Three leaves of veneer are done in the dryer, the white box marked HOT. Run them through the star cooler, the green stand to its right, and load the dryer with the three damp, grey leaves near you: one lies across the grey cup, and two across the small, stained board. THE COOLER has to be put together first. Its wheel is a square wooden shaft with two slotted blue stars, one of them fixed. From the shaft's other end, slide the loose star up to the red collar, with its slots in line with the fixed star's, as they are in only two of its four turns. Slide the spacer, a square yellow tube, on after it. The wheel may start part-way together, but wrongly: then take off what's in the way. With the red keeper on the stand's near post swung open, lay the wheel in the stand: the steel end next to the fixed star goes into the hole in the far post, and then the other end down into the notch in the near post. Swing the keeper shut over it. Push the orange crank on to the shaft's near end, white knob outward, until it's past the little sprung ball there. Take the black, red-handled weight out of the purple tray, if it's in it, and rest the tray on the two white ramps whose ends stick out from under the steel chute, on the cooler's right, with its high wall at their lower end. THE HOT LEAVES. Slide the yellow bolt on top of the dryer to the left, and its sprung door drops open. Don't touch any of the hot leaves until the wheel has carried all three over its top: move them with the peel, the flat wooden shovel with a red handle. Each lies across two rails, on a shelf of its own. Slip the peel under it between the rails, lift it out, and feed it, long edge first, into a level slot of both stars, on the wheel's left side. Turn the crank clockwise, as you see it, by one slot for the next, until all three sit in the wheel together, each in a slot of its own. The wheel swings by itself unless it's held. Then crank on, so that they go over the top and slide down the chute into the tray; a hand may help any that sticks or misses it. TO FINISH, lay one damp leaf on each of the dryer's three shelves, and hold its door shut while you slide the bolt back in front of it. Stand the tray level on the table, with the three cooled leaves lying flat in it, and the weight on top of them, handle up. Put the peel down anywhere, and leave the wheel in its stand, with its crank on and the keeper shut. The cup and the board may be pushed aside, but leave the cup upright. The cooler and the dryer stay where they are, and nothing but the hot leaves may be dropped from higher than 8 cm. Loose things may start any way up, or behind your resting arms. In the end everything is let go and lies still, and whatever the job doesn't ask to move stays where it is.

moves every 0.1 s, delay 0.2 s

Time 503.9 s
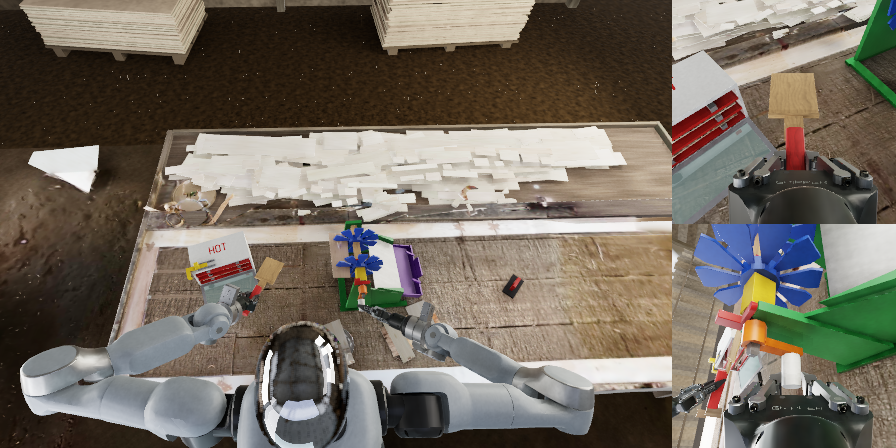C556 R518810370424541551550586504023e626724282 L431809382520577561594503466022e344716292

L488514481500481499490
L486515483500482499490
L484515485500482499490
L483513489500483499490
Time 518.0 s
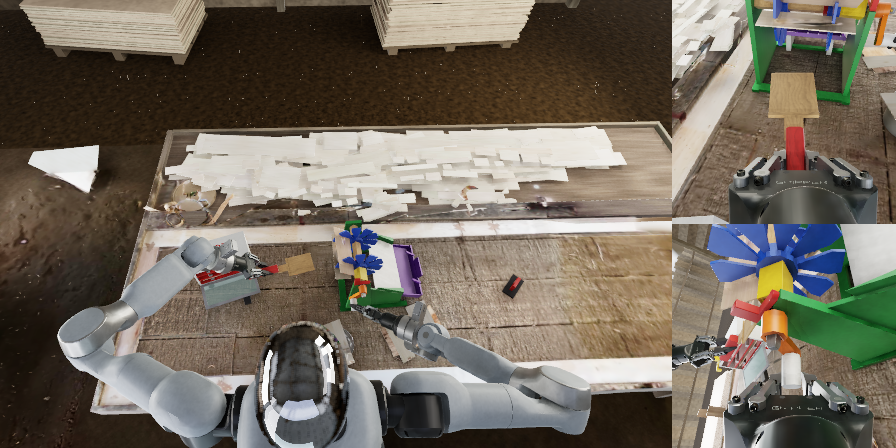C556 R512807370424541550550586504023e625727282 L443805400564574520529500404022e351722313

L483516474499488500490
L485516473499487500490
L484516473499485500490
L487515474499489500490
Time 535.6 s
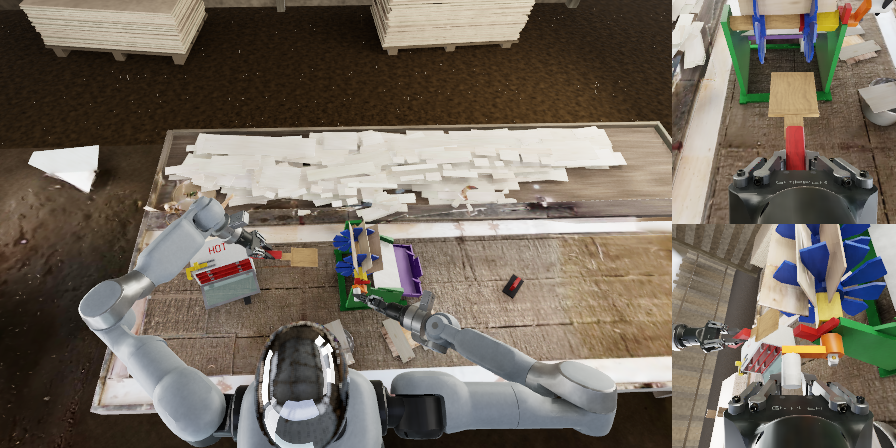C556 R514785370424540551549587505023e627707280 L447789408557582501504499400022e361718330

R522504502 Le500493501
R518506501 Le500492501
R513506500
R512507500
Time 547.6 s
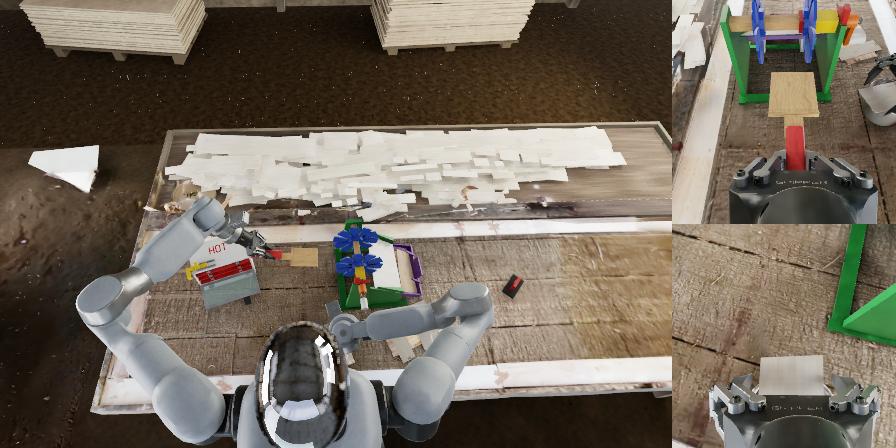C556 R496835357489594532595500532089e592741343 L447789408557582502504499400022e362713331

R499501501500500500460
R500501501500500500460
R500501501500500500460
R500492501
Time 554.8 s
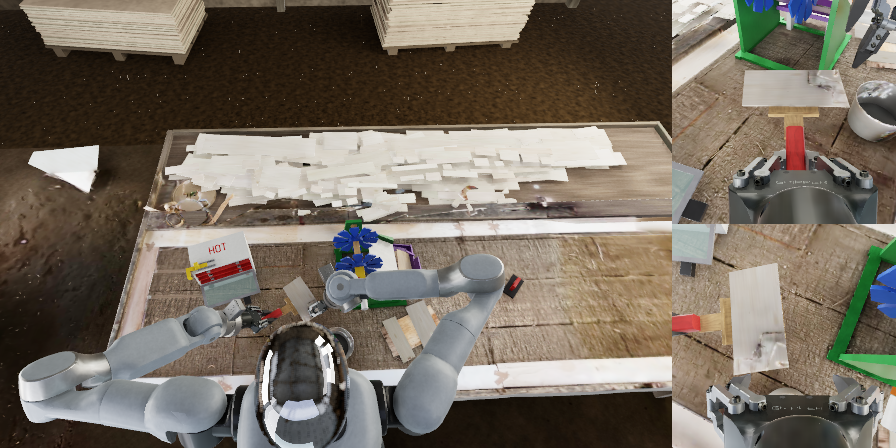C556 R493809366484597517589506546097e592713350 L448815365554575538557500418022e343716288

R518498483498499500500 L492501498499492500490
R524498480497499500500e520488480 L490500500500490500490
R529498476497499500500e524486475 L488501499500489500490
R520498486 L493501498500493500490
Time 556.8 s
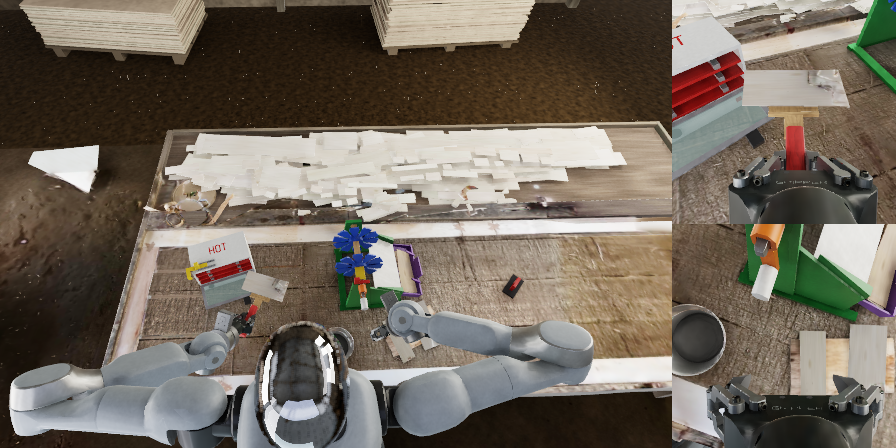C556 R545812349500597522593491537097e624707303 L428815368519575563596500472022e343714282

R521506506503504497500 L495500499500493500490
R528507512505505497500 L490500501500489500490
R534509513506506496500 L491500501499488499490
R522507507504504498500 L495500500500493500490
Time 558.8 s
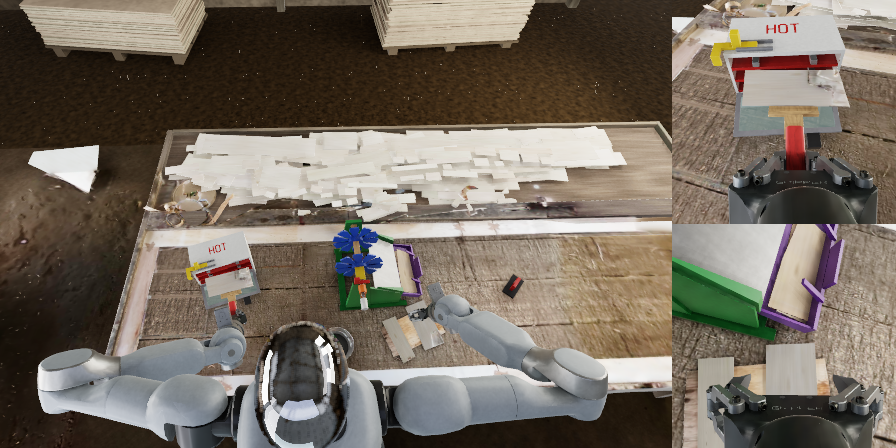C556 R578832374495593536595493531097e627710288 L413813371481575563596500529022e345724294

R501504505500499502500 L498499502500498500490
R501504506500498501500 L497499502
R501504505 L498499503501498500490
R500502503 L498499503
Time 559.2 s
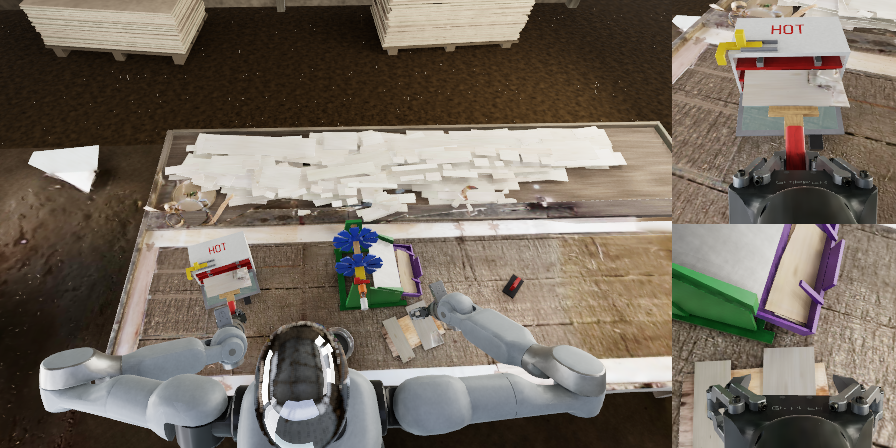C556 R579833375492593535595496532097e626710289 L412813371479575562595500532022e345725294

L499499502
hold
hold
hold
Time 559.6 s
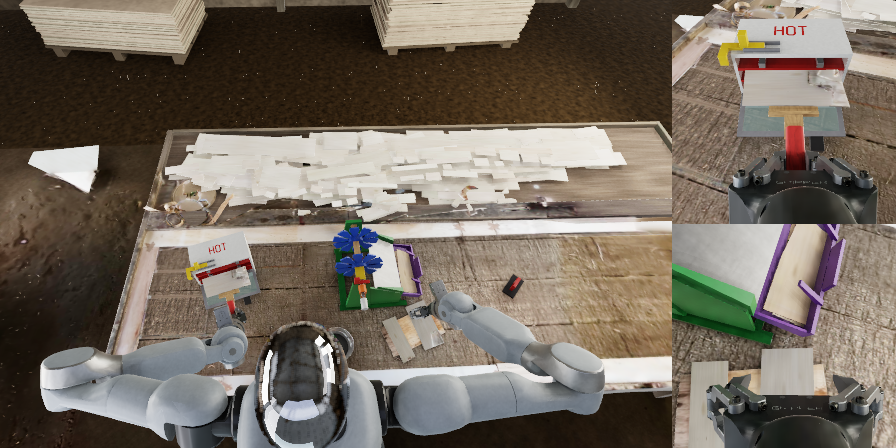C556 R580834376491593535594496533097e626710292 L411813372478575562594499533022e346725295

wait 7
R498512506499500502500 L498500507
R496524511498499502500 L495500513
R499530511497499500500 L492500519
R499530510497499500500 L491501521
R500524508499500500494 L490500523
R502519507500500500494 L491500524
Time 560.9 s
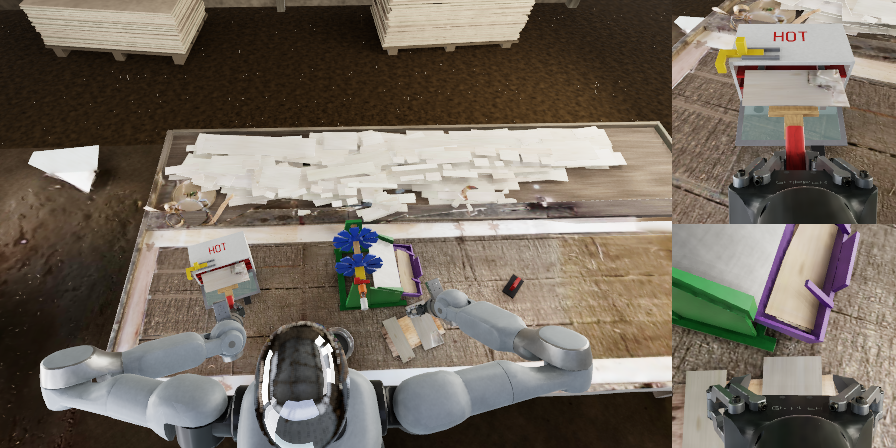C556 R577843380489594533594499534097e624711301 L409813377478575562594499533022e346725295

R502512503499500500495 L491500525
R502507502 L490500525
R501504502 L490500524
R501504502 L490500524
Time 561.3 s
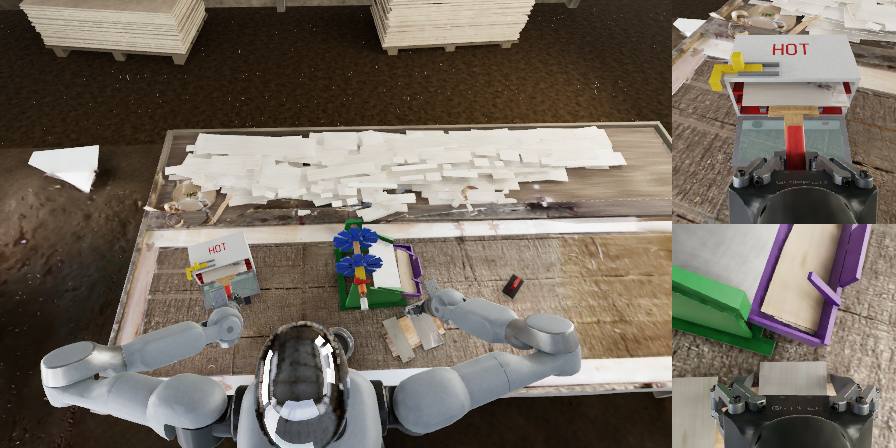C556 R577849382488594532594500534092e622712309 L406813387478575563594499533022e346725297

R501502502500500500460 L491500524
R501501501500500500460 L490500525
R502501500500500499460 L494505515e502508502
R503502498500500499460 L497510505e502509500
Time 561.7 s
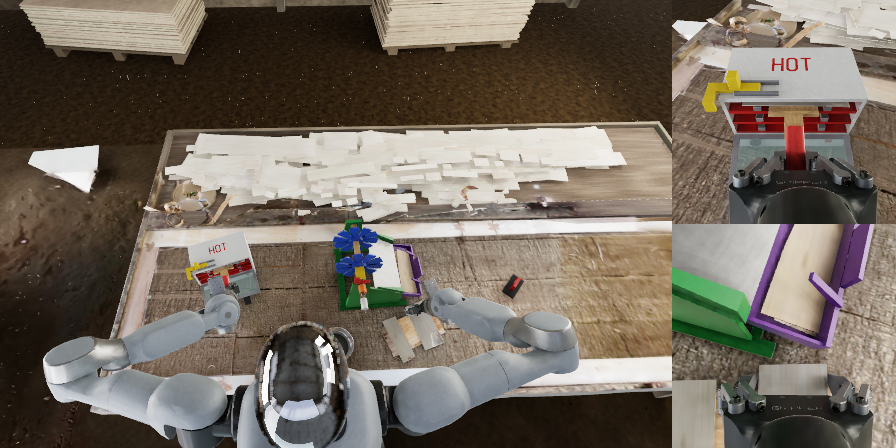C556 R576850383487594532594501535081e622713310 L403813396478575563594499533022e347725299

R503502498500500499460 L504511488
R503502498500500499460 L507505481
R503502498 L511503469
R503502498e499496504 L513503463
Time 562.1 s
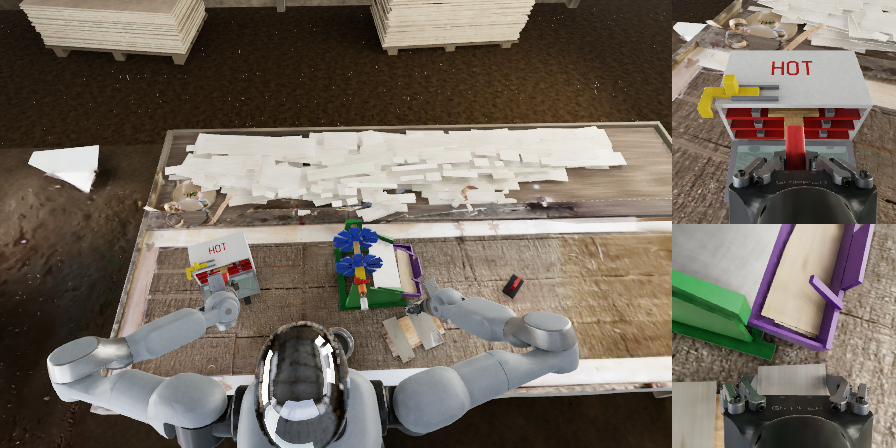C556 R576850383488594533594500535079e621712310 L402814398478574563594499534022e347727300

R503502497e498496504 L511503473
R503495497 L510503475
R503489497 L508502475
R502485500 L510504471
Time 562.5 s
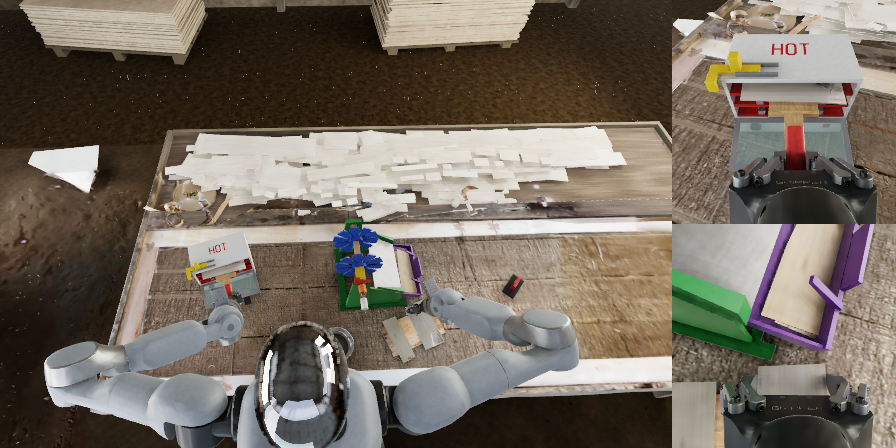C556 R576850383488594533594500535079e621711311 L406814387478574563594499534022e346727297

R501490502 L507502483
R501492502 L504502486
R501492502 L503502486
R501491502 L504503484
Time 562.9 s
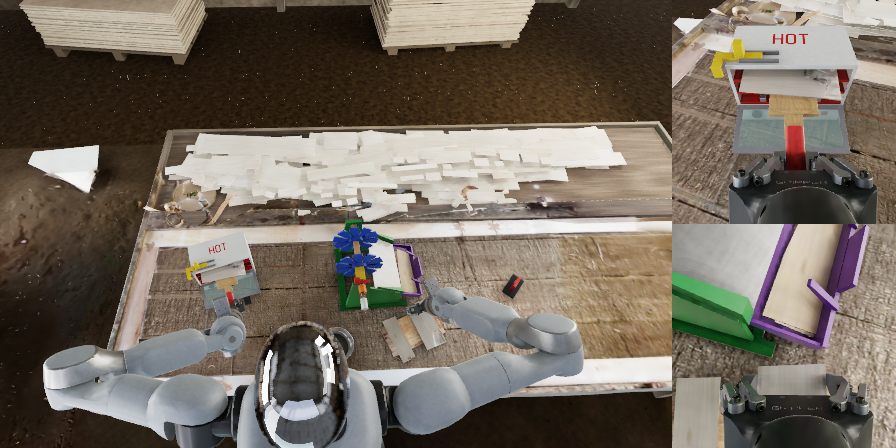C556 R577846382488594532594500535079e622710308 L409815380478574563594499534022e346727295

R501492502 L504502486
R501494502 L503502489
R501494502e500494501 L503503490
R501494501e499493501 L502502491
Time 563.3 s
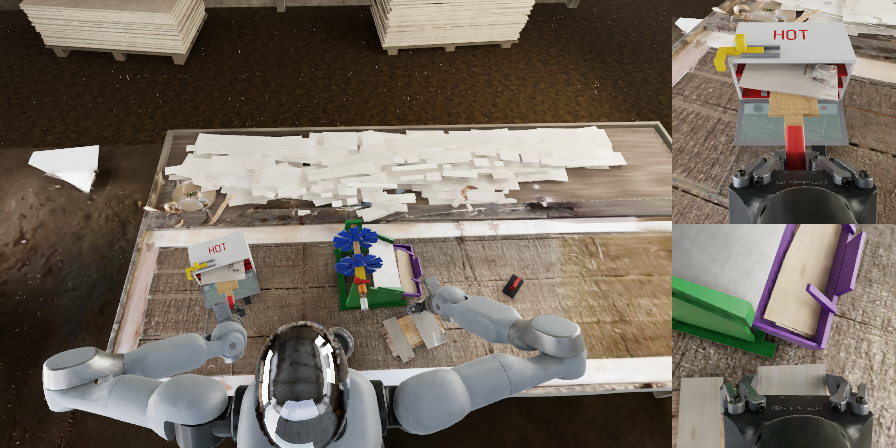C556 R577844382488594532594500535079e623710307 L410814377478574563594499534022e346727295

R501495501 L503502490
R500496502 L503502491
R500497501 L502503492
R501498500 L501502494
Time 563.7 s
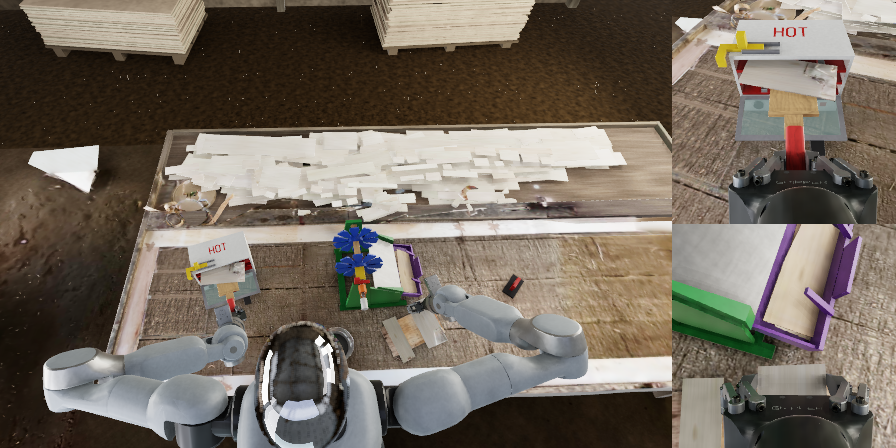C556 R577842383489594532594499535079e623708307 L411814374478574563594499534022e346727295

R501498500 L500502496
L500502497
L499502497
L500502497
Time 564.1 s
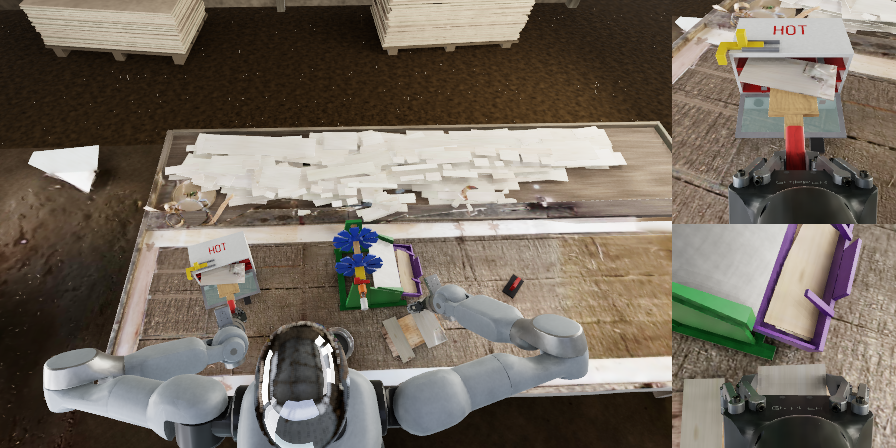C556 R577841383489594532594499535079e623708306 L411815373478574563594499533022e346727294

L500502497
L500502497
L500502497
L500502497
L500502497
L500502498
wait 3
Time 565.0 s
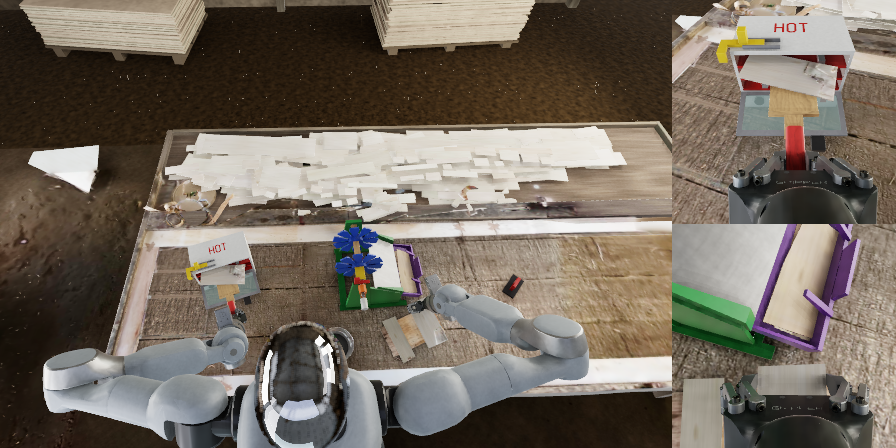C556 R577841383489594532594499535079e623708306 L411815372478575563594499533022e346727294

hold
L500499500500500499490
L500498500501500497490
L499497500502500496490
L499498500502500496490
L500498500501500496490
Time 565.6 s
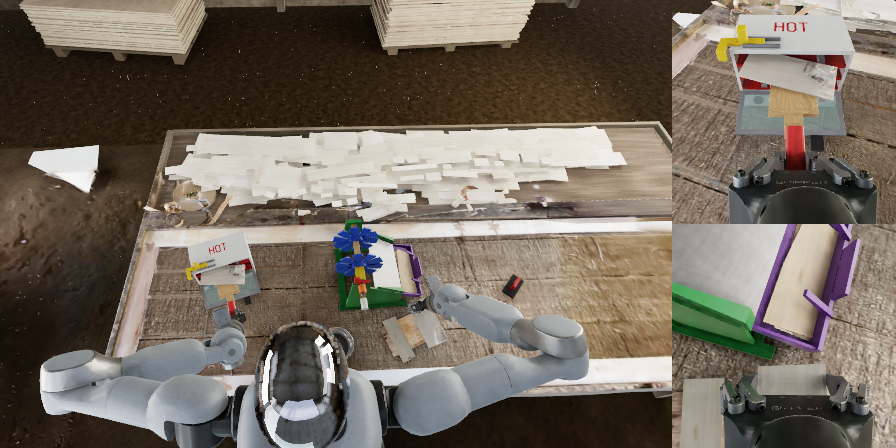C556 R577841383489594532594499535079e623708306 L411815372480575563594497533022e345725293

L500498500501500496490
L499497505
L497498508
L497498507
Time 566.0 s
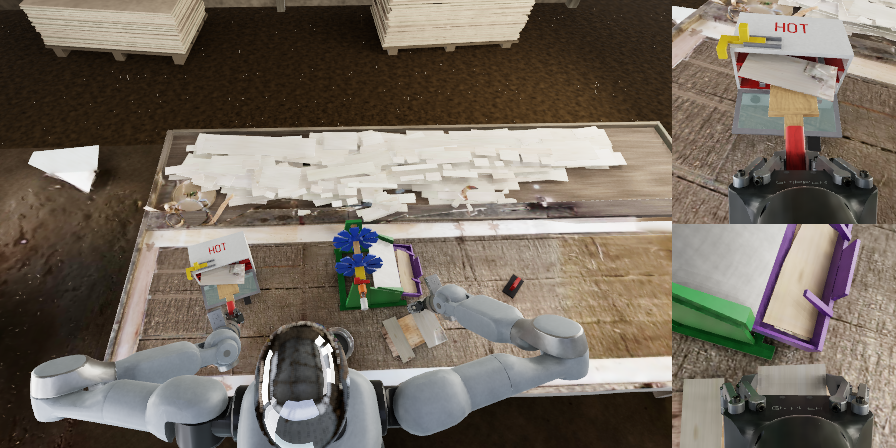C556 R577841383489594532594499535079e623708306 L411814372484575564594491533022e344722289

L497498508
L498498508
L497498509
L499498509
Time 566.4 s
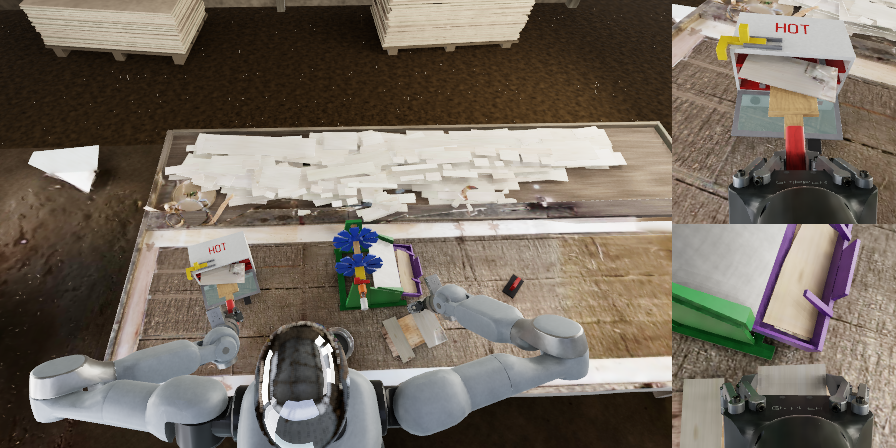C556 R577841383489594532594499535079e623708306 L410815374485575564594491533022e344722289

L498498509
L499497510
L499498507
L500498504
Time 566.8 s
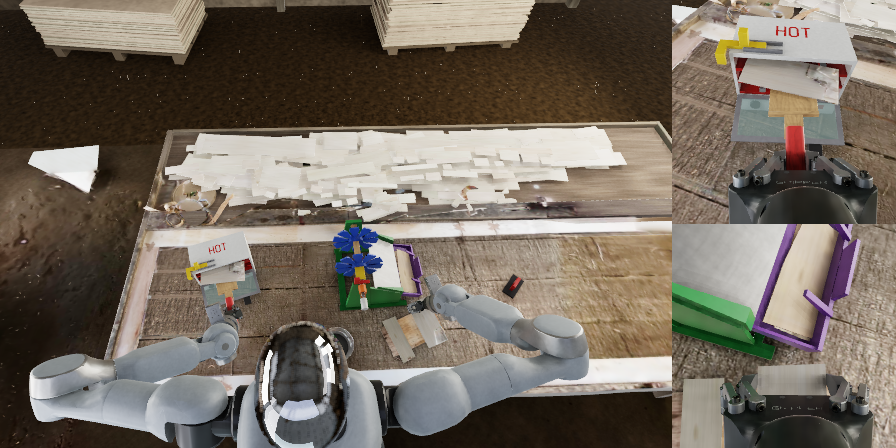C556 R577841383489594532594499535079e623708306 L409815376484575564594491533022e344722289

L501498502
L501498502
L500498502
L500498502
L501498502
L500498502
L500498502
L500498502
L500498502
L500498502
L500498502
hold
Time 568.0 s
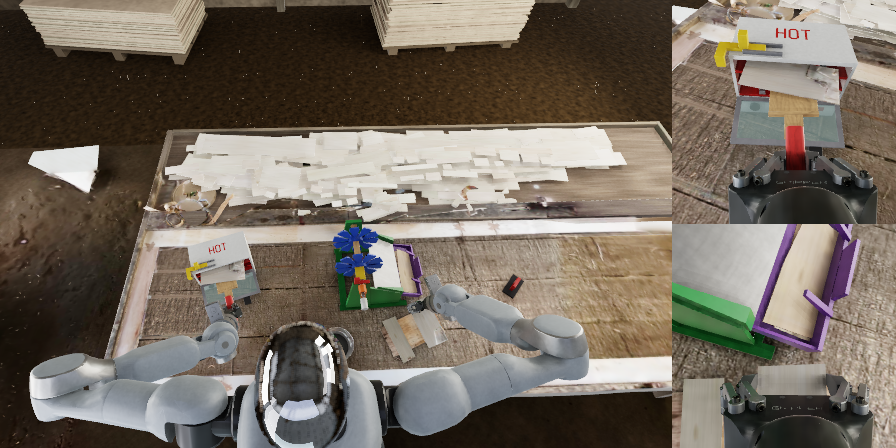C556 R577841383489594532594499535079e623708306 L409814377485575564594491533022e344722290

hold
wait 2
L499500504
L498500508
L496500510
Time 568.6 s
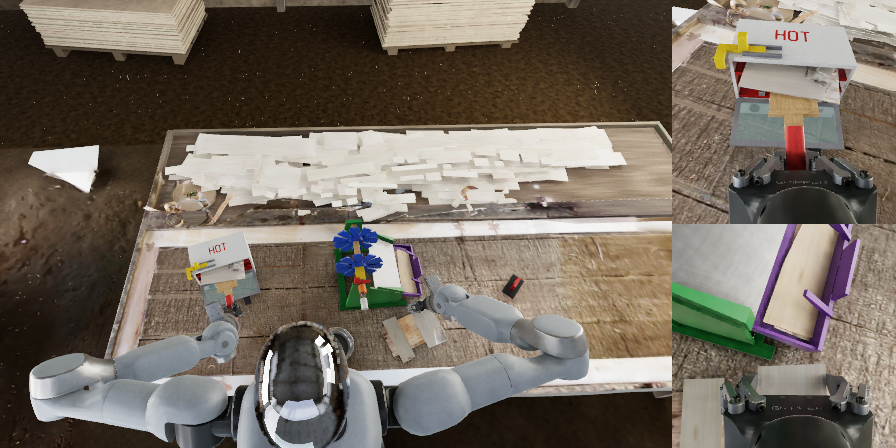C556 R577841383489594532594499535079e623708306 L409814377485575565594491533022e344722290

L497500510
L497500510
L497500511
L498499508499500503490
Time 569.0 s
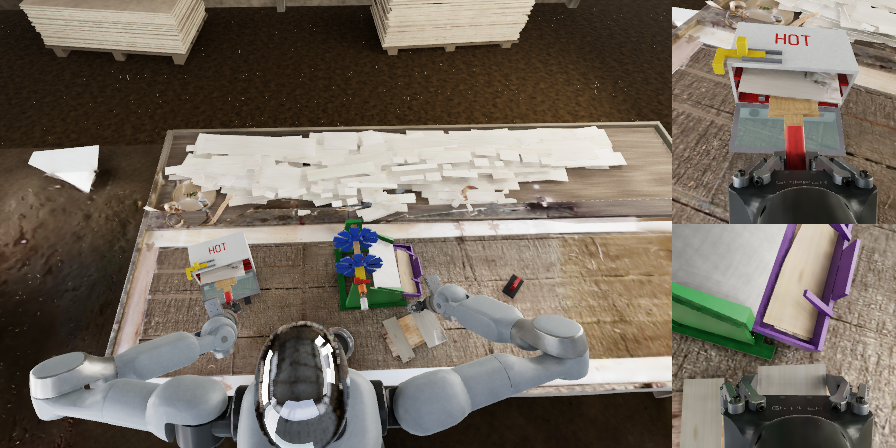C556 R577841383489594532594499535079e623708306 L408814381485575565594491533022e344722290

L499498505498500505490
L501497504498500505490
L499496504499500505490
L500498509499500503490
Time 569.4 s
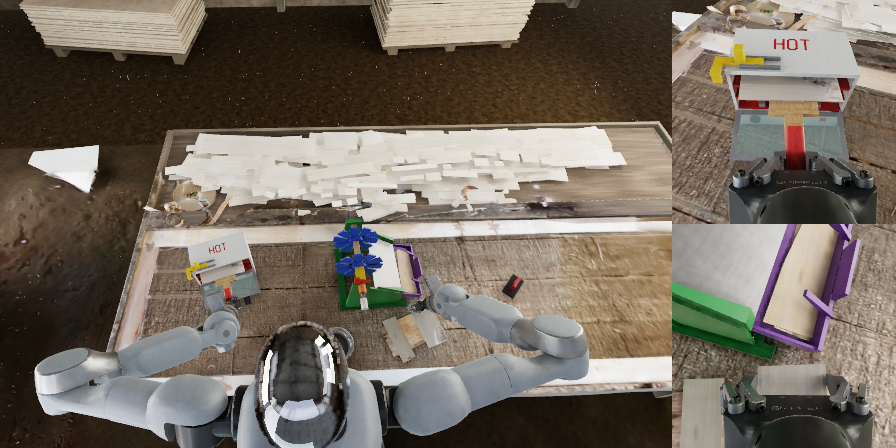C556 R577841383489594532594499535079e623708306 L407813383481575563594496533022e345724293

L501499514
L499499517
L497500517
L496501517
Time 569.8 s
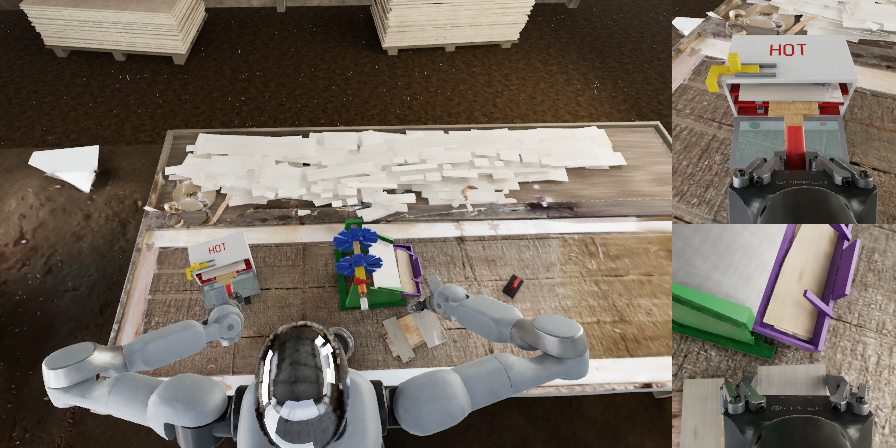C556 R577841383489594532594499535079e623708306 L407813387479575562594499533022e346726297

L495500517
L496500511
L496500509
L498501509
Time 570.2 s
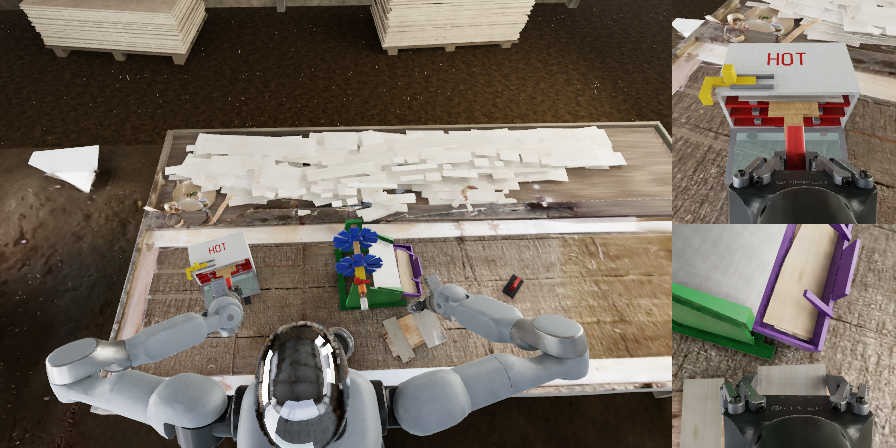C556 R577841383489594532594499535079e623708306 L405813393478575562594499533022e347727299

L497500510
L498500508
L499503504
L500505502
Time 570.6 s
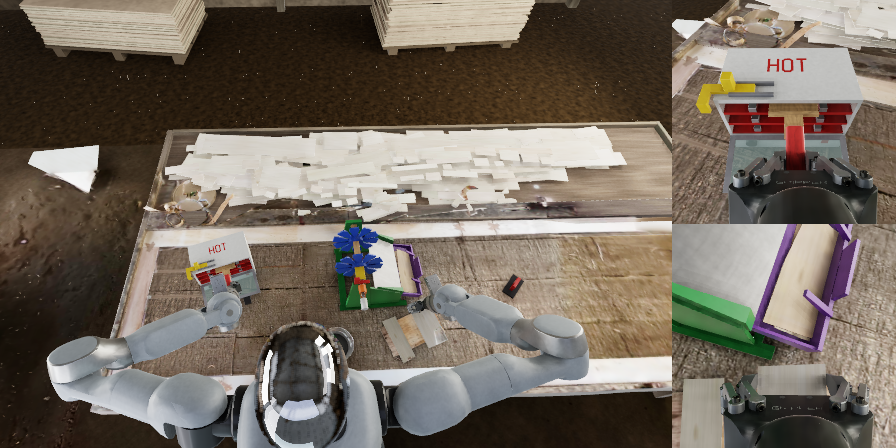C556 R577841383489594532594499535079e623708306 L404813396478575562594500533022e347727300

L500507500
L500509499
L501507498e501507499
L501504499e501506498
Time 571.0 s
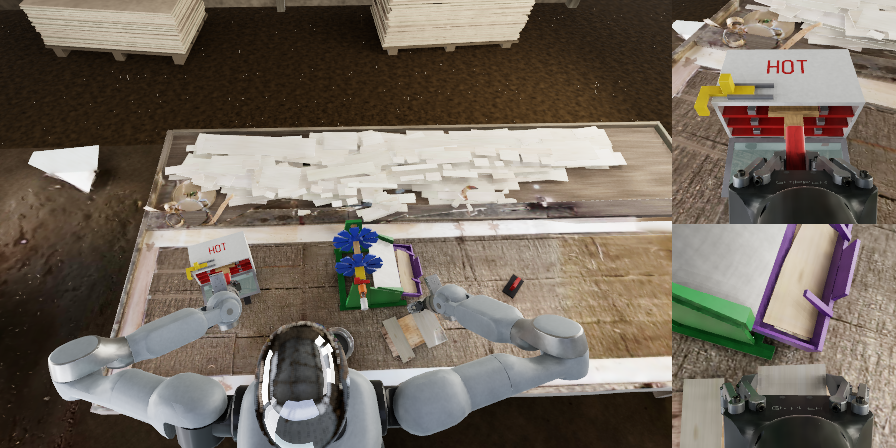C556 R577841383489594532594499535079e623708306 L404814398478575563594499533022e348728300

L501503499
L500502499
L500502498
L500502499
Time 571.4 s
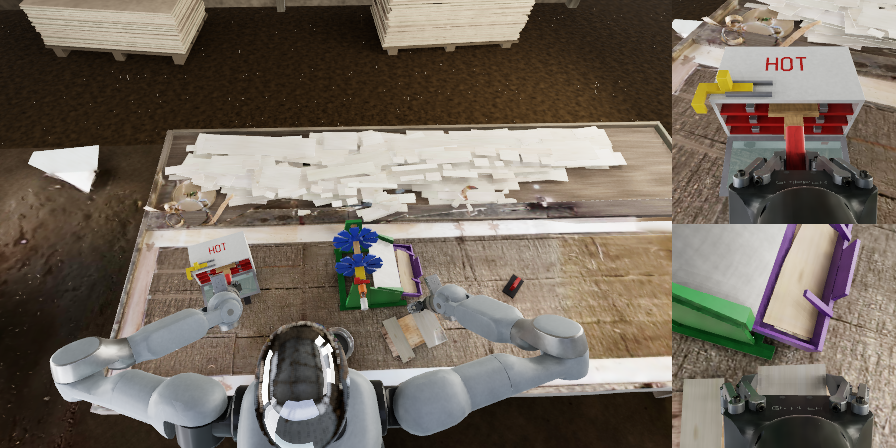C556 R577841383489594532594499535079e623708306 L404815398479575563594499533022e348729300

L500502499
L500502499
L500502499
L500502499
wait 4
L500500497
L500501496
L502501491
L502501488
L502501491
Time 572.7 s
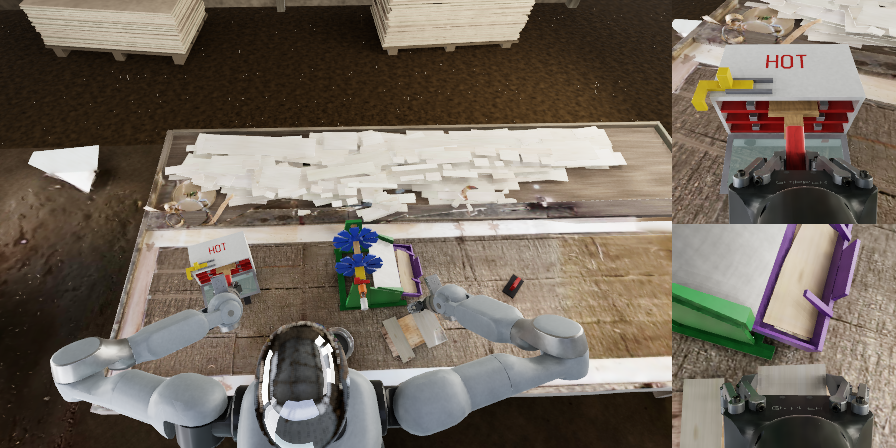C556 R577841383489594532594499535079e623708306 L404815397478575562594499533022e348729300

L502500492
L502500492
L502501491
L501500494
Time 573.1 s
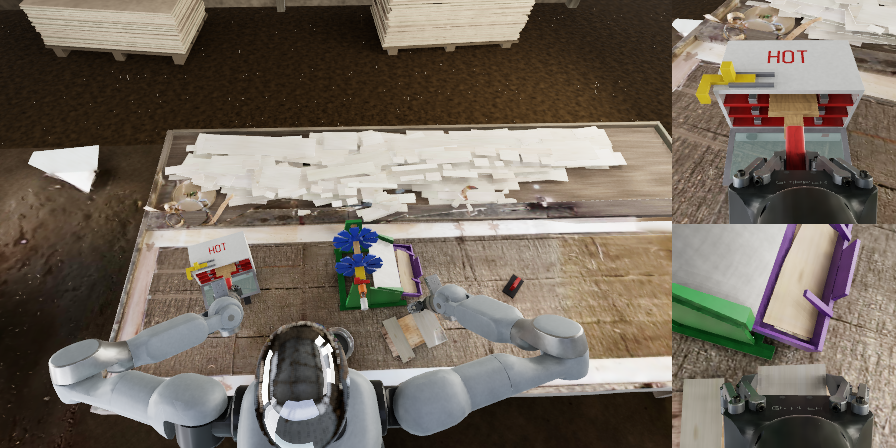C556 R577841383489594532594499535079e623708306 L405815393478575562594499533022e347729299

L500500494
L501500494
L502501492
L502500493
